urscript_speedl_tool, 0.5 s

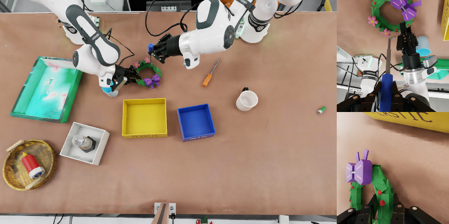R -188 1001 535, 62 78 12, -68 61 -41, 30. L -80 739 533, -75 60 27, -27 10 -96, 20. Camera 1039, -1 95 32, 100 1 0

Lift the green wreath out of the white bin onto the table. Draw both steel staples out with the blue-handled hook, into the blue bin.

speedl(in_tool([0.000, 0.000, 0.000, 0.01, 0.00, 0.00]), a=5) # right
rq_move(124) # right
speedl(in_tool([0.001, 0.001, -0.001, 0.00, 0.00, 0.00]), a=5) # left
rq_move(254) # left
